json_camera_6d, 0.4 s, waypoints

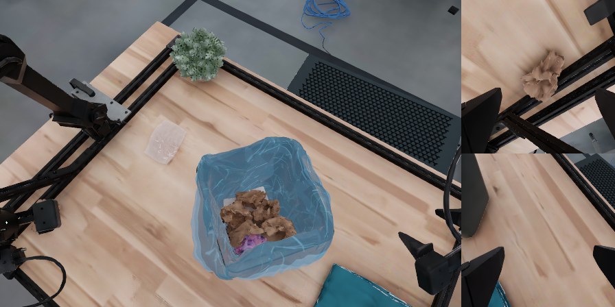R 331 125 505, -31 -24 92, 88 -43 18, 79. L -424 144 606, -17 19 97, -95 22 -21, 79. Camera 710, -1 -41 -91
{"right": {"position": [0.331, 0.125, 0.505], "rotation": [-0.354, -0.870, -0.344, 0.883, -0.432, 0.183], "gripper": 0.079}, "left": {"position": [-0.424, 0.144, 0.606], "rotation": [0.256, 0.956, -0.145, -0.951, 0.223, -0.214], "gripper": 0.079}}

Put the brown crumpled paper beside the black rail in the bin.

{"right": {"position": [0.331, 0.125, 0.505], "rotation": [-0.354, -0.870, -0.343, 0.883, -0.432, 0.184], "gripper": 0.079}, "left": {"position": [-0.440, 0.159, 0.692], "rotation": [0.333, 0.934, -0.128, -0.923, 0.295, -0.246], "gripper": 0.080}}
